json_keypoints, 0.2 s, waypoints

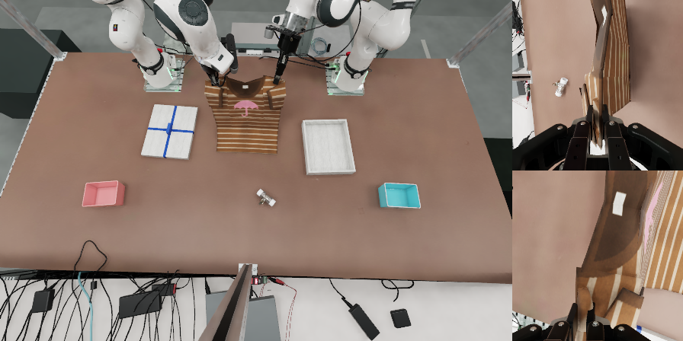R 245 -142 314, -27 -2 -96, 95 18 -27, 13. L 247 101 309, 54 -26 -80, -81 9 -58, 13. Camera 872 33 1034, -31 -1 -95, -2 100 0
{"right": {"points": [278.0, -139.1, 429.6, 229.7, -145.1, 318.6, 261.0, -139.2, 309.6]}, "left": {"points": [182.4, 132.5, 405.1, 234.1, 102.6, 299.7, 260.6, 99.7, 318.6]}}

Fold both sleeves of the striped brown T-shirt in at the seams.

{"right": {"points": [218.2, -138.3, 391.8, 176.8, -141.6, 278.7, 196.2, -138.1, 273.4]}, "left": {"points": [125.6, 133.3, 369.4, 182.4, 102.7, 267.7, 198.7, 101.0, 279.3]}}
